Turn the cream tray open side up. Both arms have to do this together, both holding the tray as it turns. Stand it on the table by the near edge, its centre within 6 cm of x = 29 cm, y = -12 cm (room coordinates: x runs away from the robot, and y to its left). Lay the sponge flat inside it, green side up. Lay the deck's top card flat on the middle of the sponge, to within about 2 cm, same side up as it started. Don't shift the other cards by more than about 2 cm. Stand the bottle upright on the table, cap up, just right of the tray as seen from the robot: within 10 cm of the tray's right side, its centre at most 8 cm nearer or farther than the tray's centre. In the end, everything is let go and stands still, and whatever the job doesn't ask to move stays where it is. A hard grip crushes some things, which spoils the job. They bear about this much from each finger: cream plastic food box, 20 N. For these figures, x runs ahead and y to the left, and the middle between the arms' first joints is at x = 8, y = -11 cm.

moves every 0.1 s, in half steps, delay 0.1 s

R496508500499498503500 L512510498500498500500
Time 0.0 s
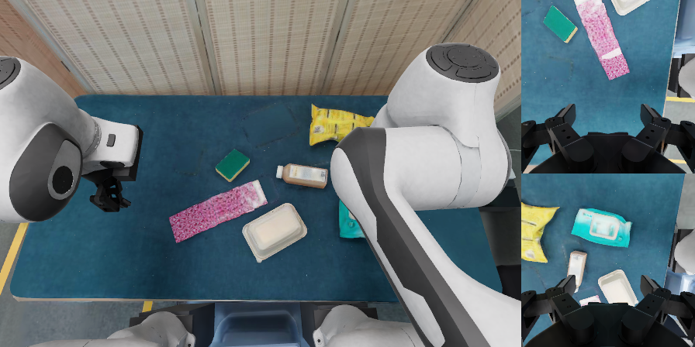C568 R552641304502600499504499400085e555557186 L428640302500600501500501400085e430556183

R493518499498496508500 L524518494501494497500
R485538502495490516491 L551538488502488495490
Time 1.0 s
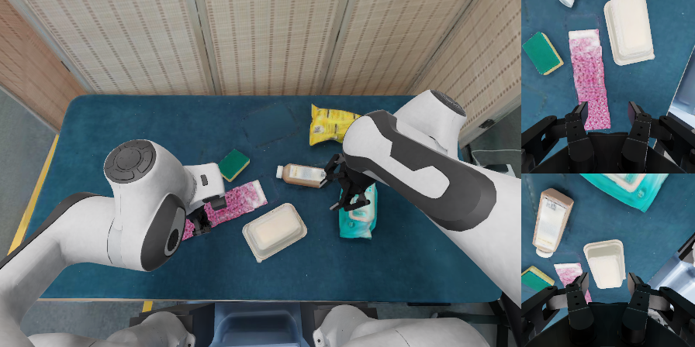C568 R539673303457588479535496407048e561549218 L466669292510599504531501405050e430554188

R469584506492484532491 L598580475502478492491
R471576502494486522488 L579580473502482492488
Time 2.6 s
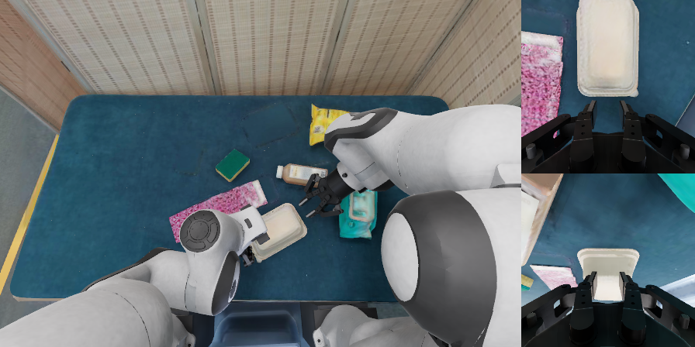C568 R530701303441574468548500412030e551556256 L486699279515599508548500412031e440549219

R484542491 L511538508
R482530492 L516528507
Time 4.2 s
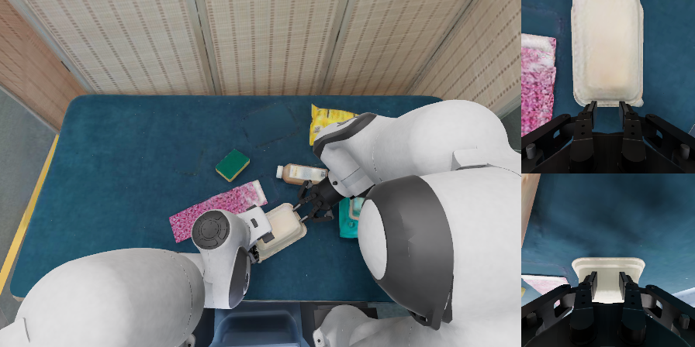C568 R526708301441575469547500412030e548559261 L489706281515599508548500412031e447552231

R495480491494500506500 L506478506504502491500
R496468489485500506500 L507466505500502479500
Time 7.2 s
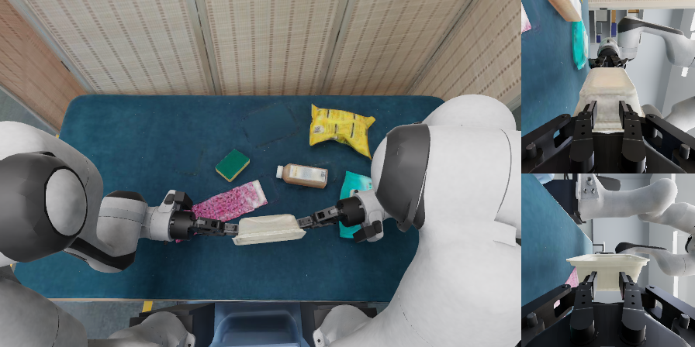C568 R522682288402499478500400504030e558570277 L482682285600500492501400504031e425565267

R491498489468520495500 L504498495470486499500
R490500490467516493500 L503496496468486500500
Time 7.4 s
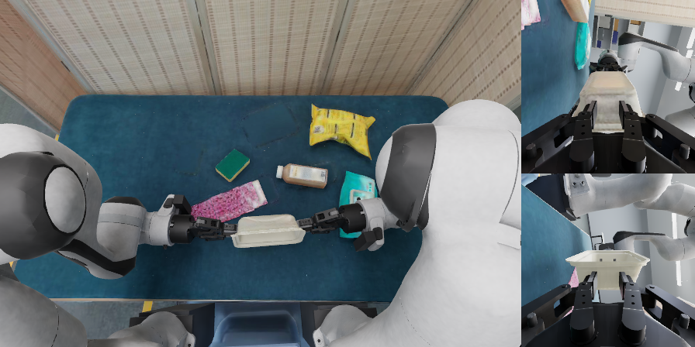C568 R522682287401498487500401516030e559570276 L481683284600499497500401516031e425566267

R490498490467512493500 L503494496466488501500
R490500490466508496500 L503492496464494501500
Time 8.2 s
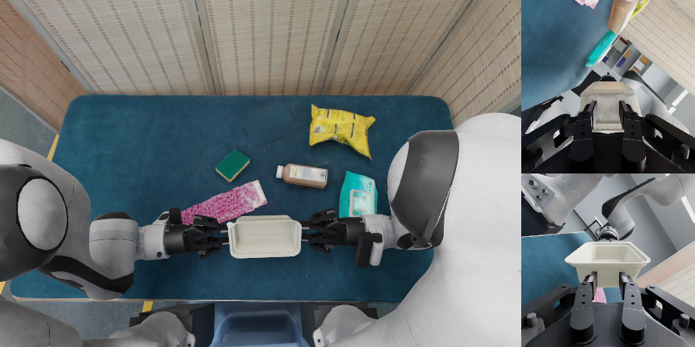C568 R520683284400504502498424565030e559565270 L479684282599507511498424565031e424561261

R488516491465508487500 L505510493466488509500
R488520491465508487500 L503514494466490509500
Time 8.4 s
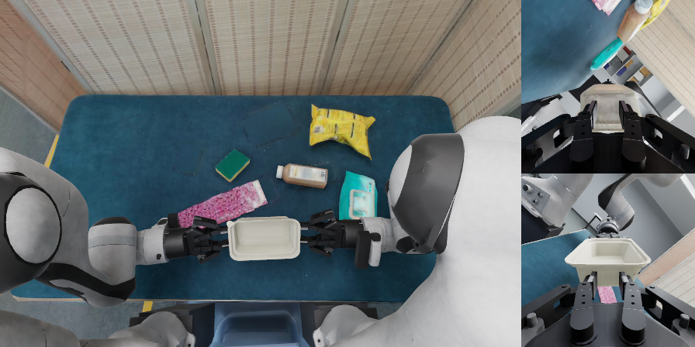C568 R520685284400507504498430572030e558564268 L478685282599511514497431572031e424560258

R487522489466506489500 L503516494466492509500
R487528489468504488500 L503522494466492509500
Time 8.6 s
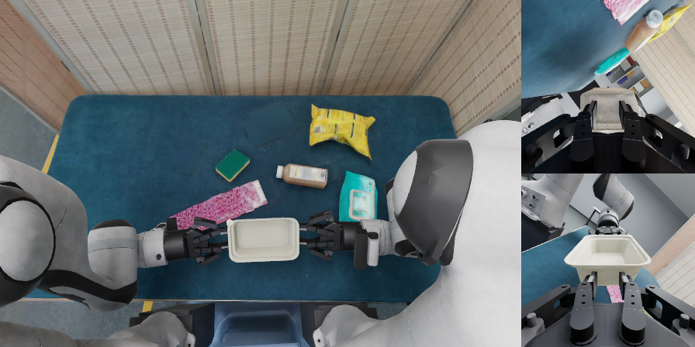C568 R519687283401514507498443582030e558562266 L477688281597518516497443582031e425558255

R488530491467504486500 L504524495465494510500
R488530491465504487500 L506526494466494512500
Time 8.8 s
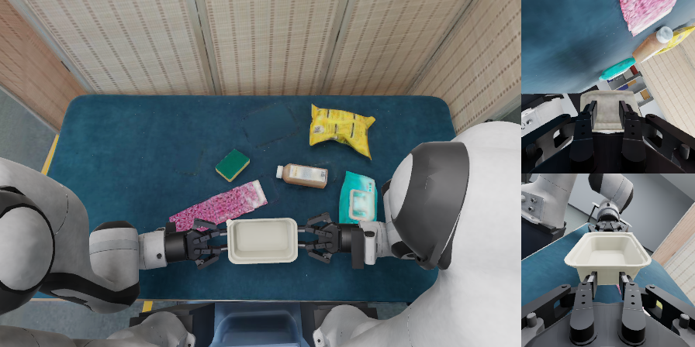C568 R519690282402518507498451587030e557562265 L477690280596523516497452588031e425557254

R488530491465502487500 L505526497466494512500
R488532491467502486500 L507526496466496512500
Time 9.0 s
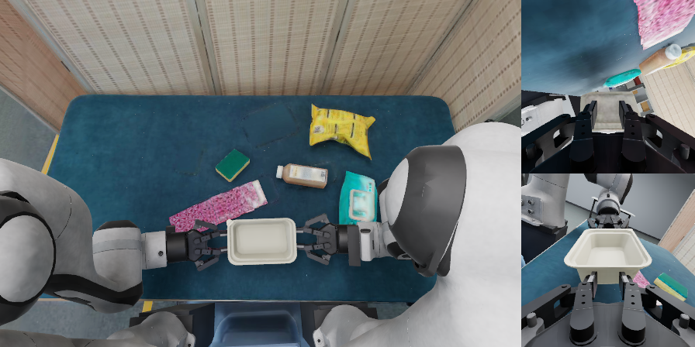C568 R519693282403524507497463593030e556561264 L476694280594530515497464593031e427557253

R487532493467500486500 L507524496466498512500
R487532493467500486500 L506528499467498514500
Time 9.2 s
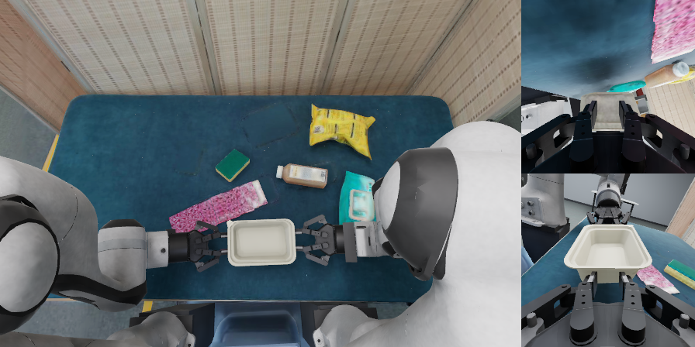C568 R518698281405532504497479598030e553561265 L476698279592538512496479598031e428556252

R490534494469500485500 L509528500468498513500
R491522496482498492500 L510518501481500506500
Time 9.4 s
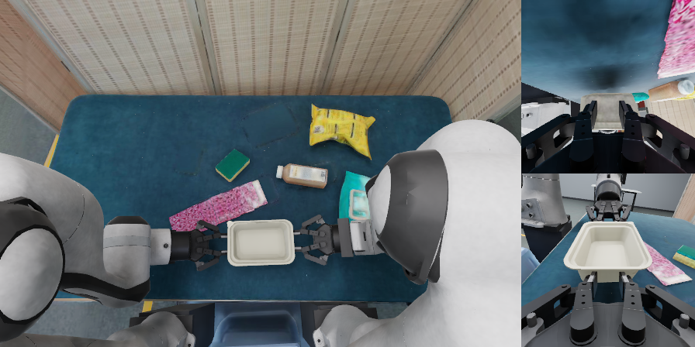C568 R518702281407538501497491600030e552561265 L475702279589545507496492600031e430557253

R491516496492498498500 L512516500490500503500
R492516493493498499500 L511516499494500501500
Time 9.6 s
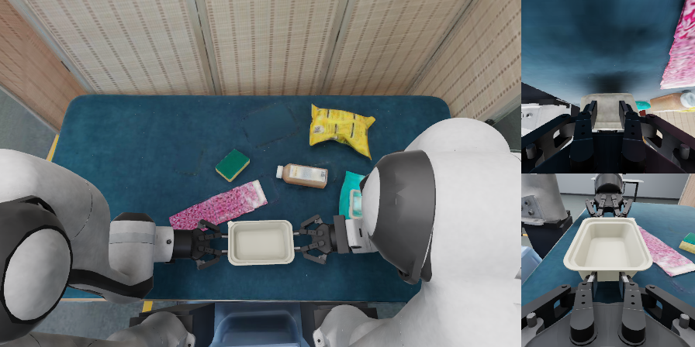C568 R518704281409541499497496600030e550562266 L475704279588548505496497600031e431557254

R491518496495498498500 L512516500495500503500
R490514499496498497500 L511512503497500502500
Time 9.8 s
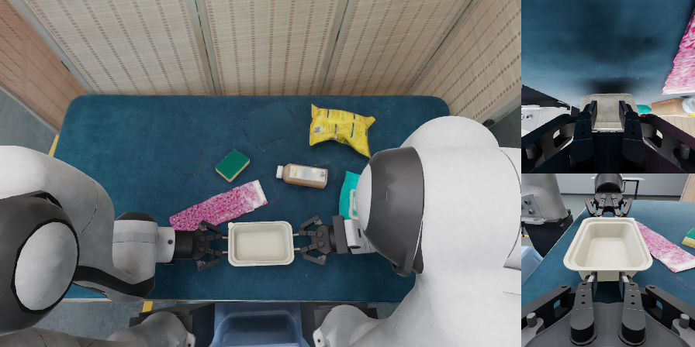C568 R518706280409541498497498600030e549563268 L475706278587549504496499600031e431558255

R492512498 L511510503
R493512495 L512510500
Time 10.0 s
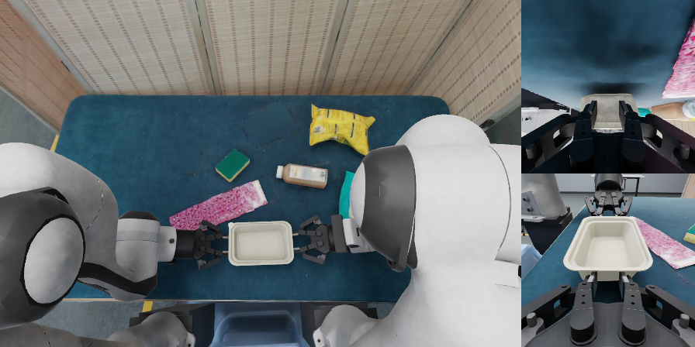C568 R518707281409542497497499600030e549564269 L475707279586550504496500600031e432559257

R494510497 L513510502
R492508498 L513508502
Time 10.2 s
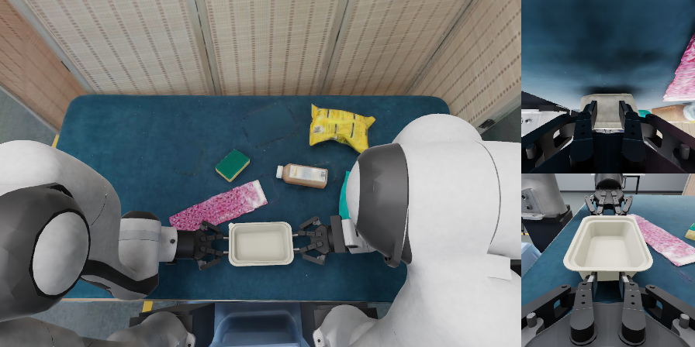C568 R518709280410543497497500600030e548566271 L475709278586551503496500600031e432560259

R492506498 L513504502
R494506497 L514500501
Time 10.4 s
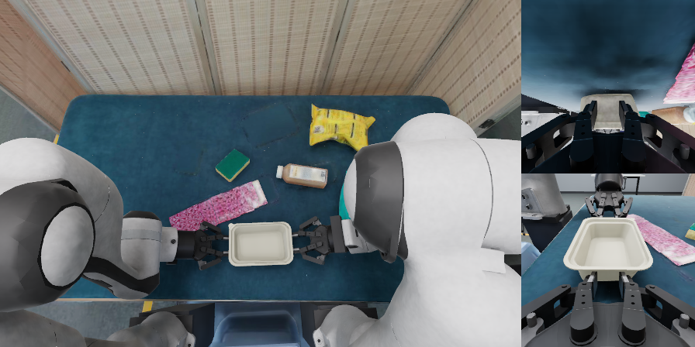C568 R518710280409542497497500600030e548566272 L475710278586551503496500600031e432561260

R494502497 L513498502
R495500496 L510498501
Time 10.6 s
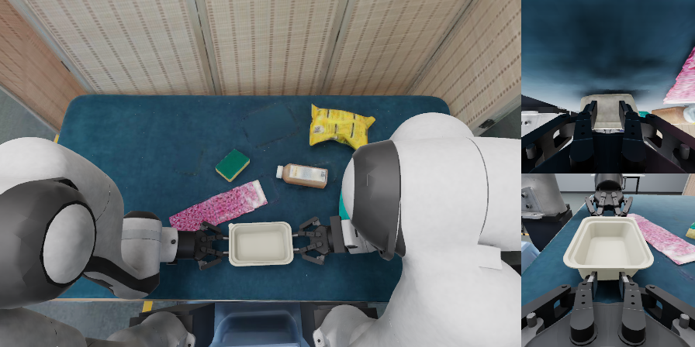C568 R518710280409542497497500600030e548567272 L475710278586551503496500600031e432561260

R496500497 L510498501
R496500497 L510498501
R495500496 L510498501
R495500496 L510498501
R495500496 L510498501
R495500496 L510498501
R495500496 L510498501
R495500496 L510498501
R495500496 L510498501
R499500498 L505498502
R503500498 L501498502
R518494508 L486490512500502500500
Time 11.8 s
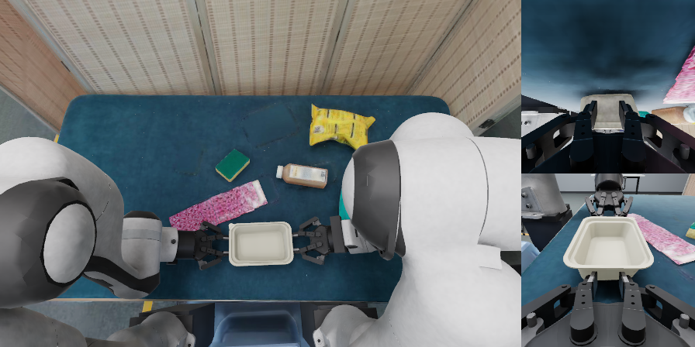C568 R518710280409542497497500600030e548567272 L475710279586551503496500600031e432561260

R531488519500496500500 L472484520
R537472541506482485509 L467466543504516516514
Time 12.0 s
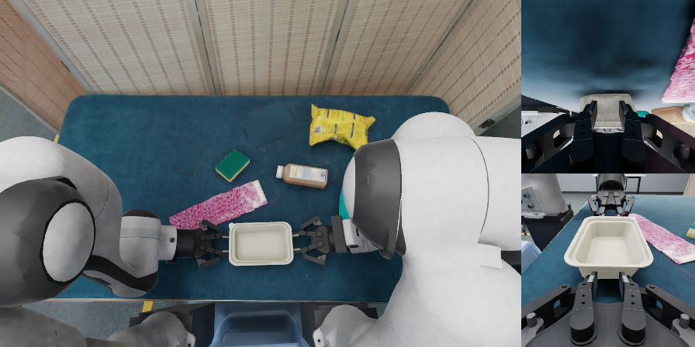C568 R520710281410542496496500600030e548567272 L473709280586551503497500600031e432560259

R529458552510468472509 L475454555508532530514
R511440560515448453524 L497436577510550551535
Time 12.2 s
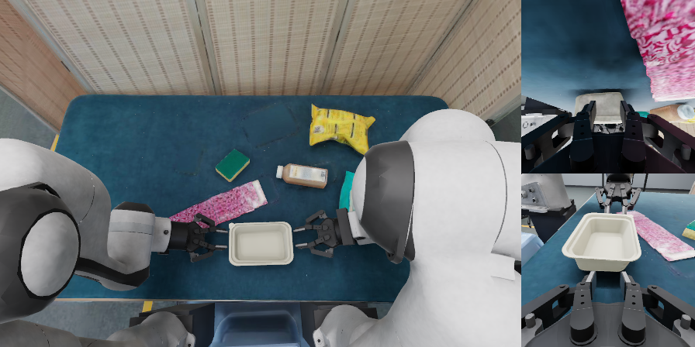C568 R524709284411545493491498600033e550565270 L470708283584554500501498600033e430559257

R502438554519434444518 L508434576512562562526
R502446554525428443526 L507448578520566562537
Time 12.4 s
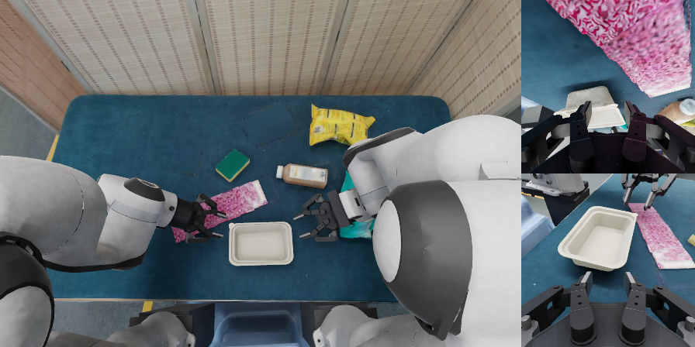C568 R525703291422560480472494596043e550557257 L469701291572568489520495598045e432553244

R504454553527426451517 L501460577527572553529
R511476549531422465510 L497478573533574543521
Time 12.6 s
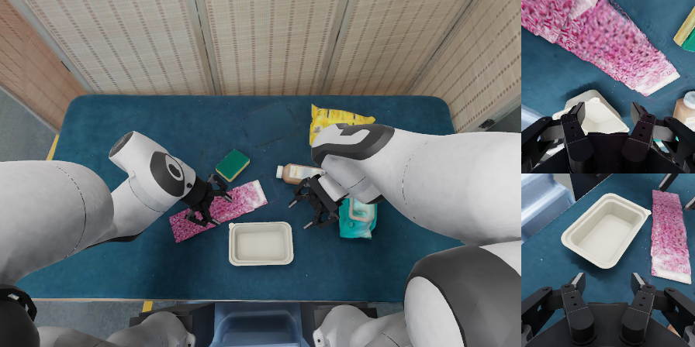C568 R524695298450580467439494579065e551552244 L470693303545587479552494585066e434551237

R508482552533418477500 L502488570538576536512
R507490551535416485500 L502500570538580532500
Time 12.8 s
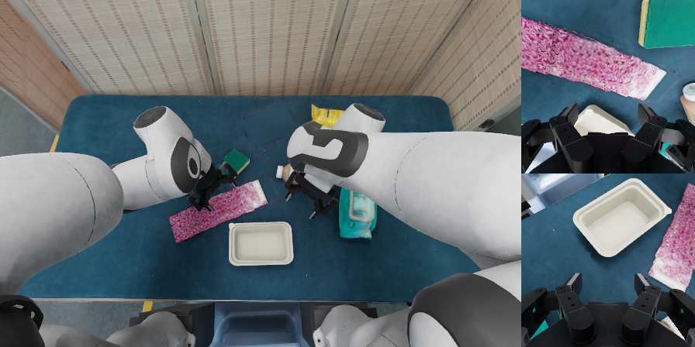C568 R524692304470589465417493555070e551551242 L471691311525595481575493565081e435551238

R508492552535414485500 L505500571537580530500
R505494550532414487500 L505510575529584518500
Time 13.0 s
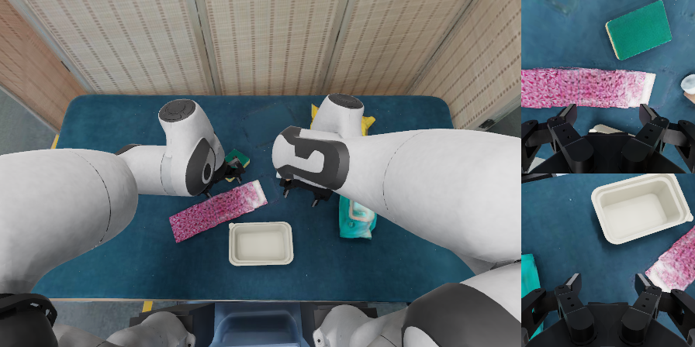C568 R525692309486594471403493524071e549551242 L471690318510599491593495537082e437552239

R503494551528414489500 L505520575519588510500
R504504553516410491500 L505538579506592503500
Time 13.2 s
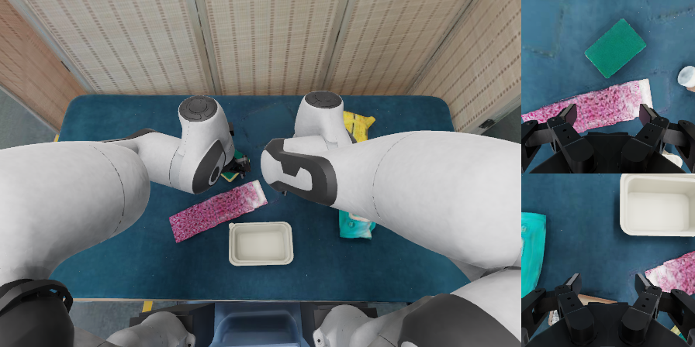C568 R524691315498598479401496489071e548551241 L472691326502600499600498504082e439554243

R504514553504408491500 L509540582501594502500
R502522558495408487500 L511534569499578498500
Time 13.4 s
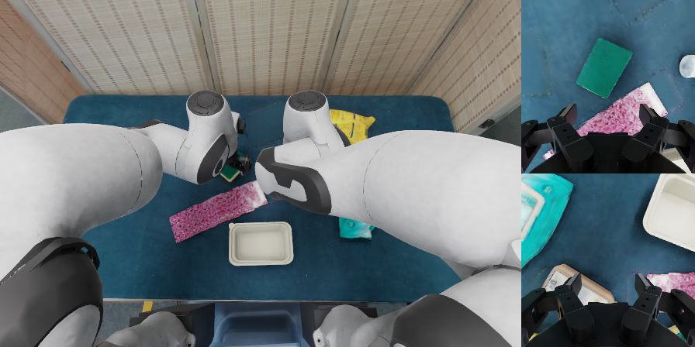C568 R524692319508599485411500455071e546552243 L473695335500600501595500469082e441557251

R501522556491408487500 L508526555500564500500
R503518551491414487500 L505514529500540500500
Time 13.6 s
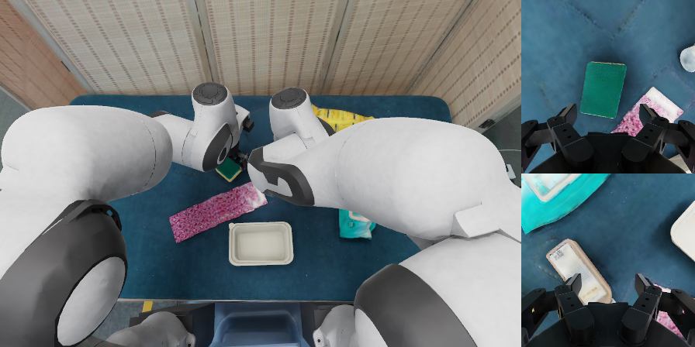C568 R524694325517598487433502426071e541554249 L474699342501600501582500443082e442561258

R503518551491418489500 L505508513498516501500
R505512538493440492500
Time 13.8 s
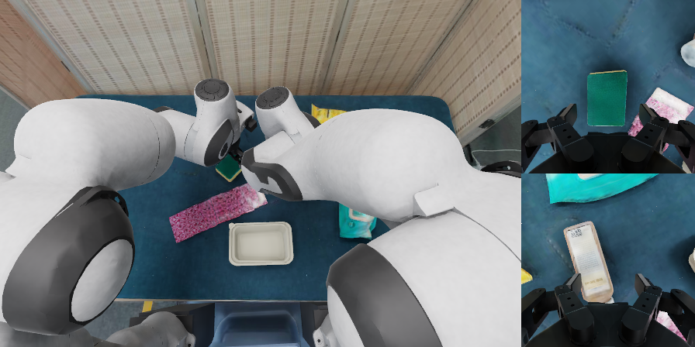C568 R524696330525596490461501408071e537557253 L474700345500600501575500434082e442562261

R504508528497462495500
R504500516499482498500
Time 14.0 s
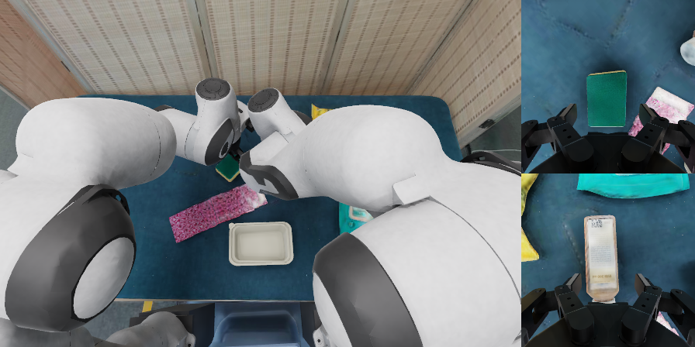C568 R524698333529595493480499402071e536558255 L474700345500600500574500433082e443563261

R503500505
hold
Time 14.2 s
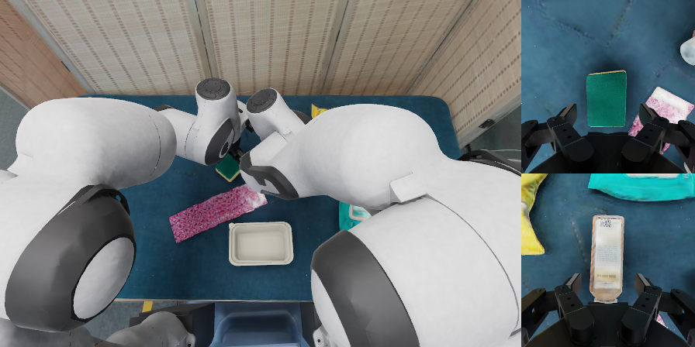C568 R524698334530595495484499401071e535558255 L474700345500600500574500433082e443563261

hold
R502498503
R502498503
hold
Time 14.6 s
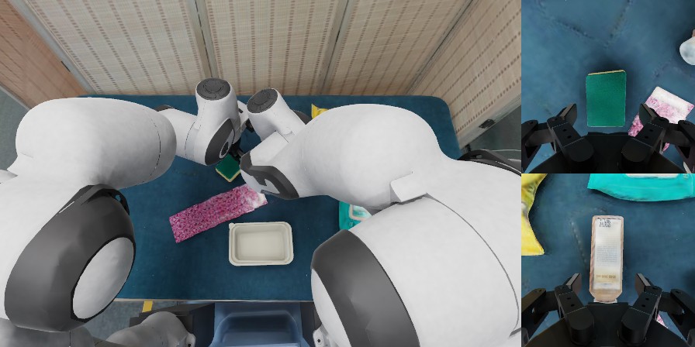C568 R524698334530595495484499401071e535559255 L474700345500600500574500433082e442563261

hold
hold
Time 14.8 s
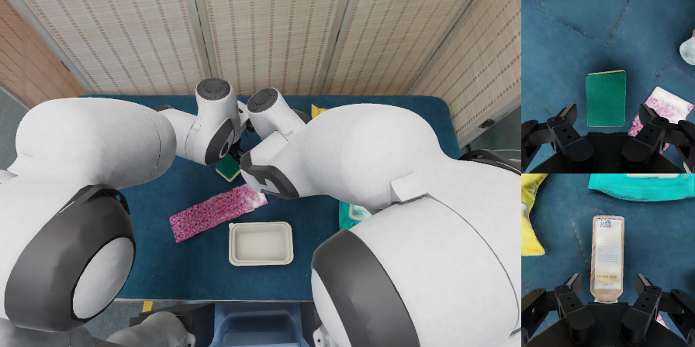C568 R524698334530595495484499401071e535559256 L474700345500600500574500433082e442563261

R512510500 L497508499
R522518499501504497500 L496518500
R533540498 L497534502
